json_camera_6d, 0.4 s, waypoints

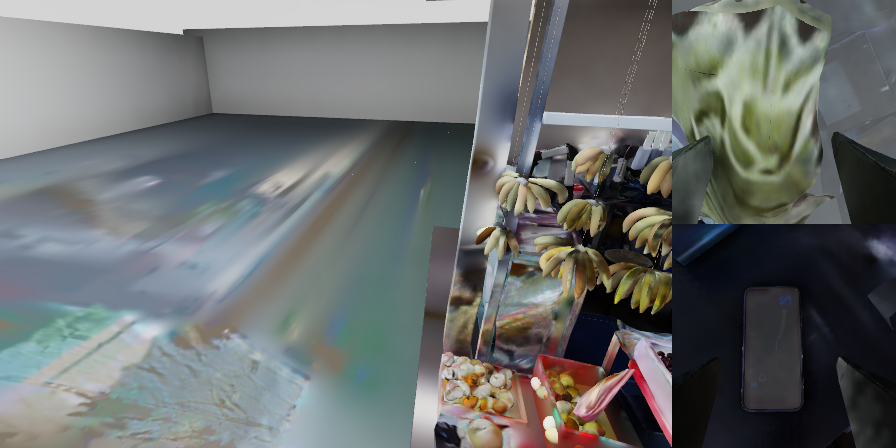R 2570 -367 3122, 72 23 66, 56 37 -74, 86. L 1491 -288 2870, -33 94 1, -66 -23 71, 86. Camera 1298, 0 -91 -41
{"right": {"position": [2.570, -0.367, 3.122], "rotation": [0.414, -0.899, -0.140, 0.557, 0.373, -0.742], "gripper": 0.086}, "left": {"position": [1.491, -0.288, 2.870], "rotation": [-0.674, -0.230, -0.702, -0.662, -0.235, 0.712], "gripper": 0.086}}

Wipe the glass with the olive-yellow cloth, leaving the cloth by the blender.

{"right": {"position": [2.570, -0.367, 3.122], "rotation": [0.413, -0.900, -0.141, 0.557, 0.373, -0.742], "gripper": 0.087}, "left": {"position": [1.499, -0.274, 2.874], "rotation": [-0.692, -0.233, -0.683, -0.653, -0.202, 0.730], "gripper": 0.027}}
